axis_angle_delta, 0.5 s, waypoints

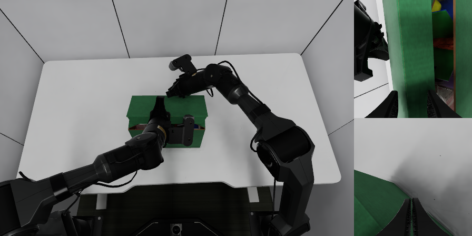R 434 7 178, 26 58 -77, 60 -72 -34, 0. L 297 34 245, 68 -11 -73, -72 9 -69, 27. Camera 1 -1 880, 42 -1 -91, -1 -100 0

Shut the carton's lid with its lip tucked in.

right position: -2.1 0.9 -0.8; rotation: -0.23 0.71 0.66 3.8
left position: 0.6 0.3 -2.9; rotation: 0.69 -0.66 0.30 2.0; gripper: 2.8
